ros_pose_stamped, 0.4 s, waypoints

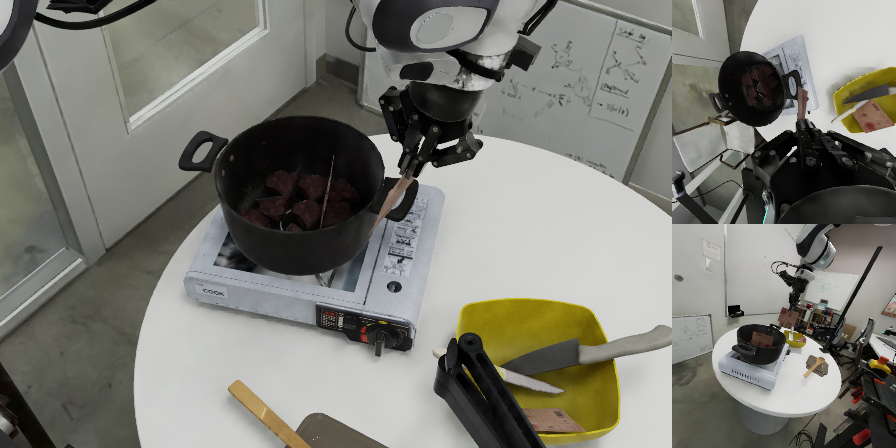R 665 -31 308, -5 23 -97, 8 -97 -23, 2. Camera 87 -369 941, 53 41 -74, 61 -79 0
pose: {position: {x: 0.6651, y: -0.0307, z: 0.3084}, orientation: {x: -0.992, y: -0.043, z: 0.019, w: 0.116}}
gripper: {position: 0.0021}

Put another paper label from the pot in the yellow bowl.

pose: {position: {x: 0.6287, y: -0.1868, z: 0.2670}, orientation: {x: -0.956, y: 0.255, z: -0.038, w: 0.137}}
gripper: {position: 0.0000}
